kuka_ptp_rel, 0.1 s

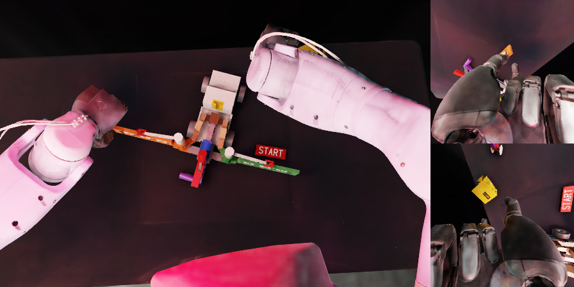R joints 108 -16 -46 69 -98 30 -18, 588 -189 127, 16 -68 -72, -95 -30 6, 71, tips -62 -48 201, -59 -133 203, -28 -75 101, -8 -76 93, 11 -84 84. L joints 86 -60 -6 100 -120 22 -4, 479 227 135, 9 19 -98, 94 -34 2, 16, tips -45 82 193, -44 106 191, -28 79 97, -7 80 91, 12 87 82. Camera 240 24 946, 20 -2 -98, -11 -99 0

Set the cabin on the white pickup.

R: PTP_REL {A1 -0.57, A2 0.41, A3 -0.26, A4 -1.14, A5 0.03, A6 0.35, A7 -0.42}
R: GRIP(73.6)
L: GRIP(18.5)
